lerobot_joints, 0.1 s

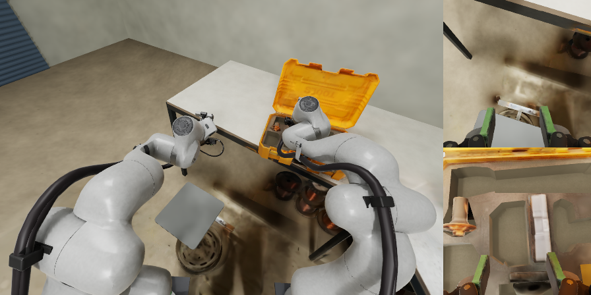R joints -11 12 12 -105 -28 147 41, 739 -341 1224, 54 -22 -81, -34 -94 2, 65. L joints -3 -11 -13 -134 2 159 -6, 590 139 1231, 57 -12 -81, -19 -98 1, 52. Camera -82 38 1938, 67 2 -74, 5 -100 2
{"right_j1.pos": -11.4, "right_j2.pos": 11.7, "right_j3.pos": 12.1, "right_j4.pos": -105.3, "right_j5.pos": -28.1, "right_j6.pos": 147.4, "right_j7.pos": 41.0, "right_grip.pos": 71, "left_j1.pos": -2.8, "left_j2.pos": -11.5, "left_j3.pos": -13.5, "left_j4.pos": -134.0, "left_j5.pos": 1.5, "left_j6.pos": 158.6, "left_j7.pos": -5.7, "left_grip.pos": 57}

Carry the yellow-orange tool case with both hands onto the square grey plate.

{"right_j1.pos": -14.9, "right_j2.pos": 13.0, "right_j3.pos": 12.4, "right_j4.pos": -105.8, "right_j5.pos": -21.2, "right_j6.pos": 148.0, "right_j7.pos": 32.9, "right_grip.pos": 71, "left_j1.pos": -1.4, "left_j2.pos": -4.4, "left_j3.pos": -17.0, "left_j4.pos": -127.5, "left_j5.pos": 8.5, "left_j6.pos": 160.3, "left_j7.pos": -13.1, "left_grip.pos": 57}
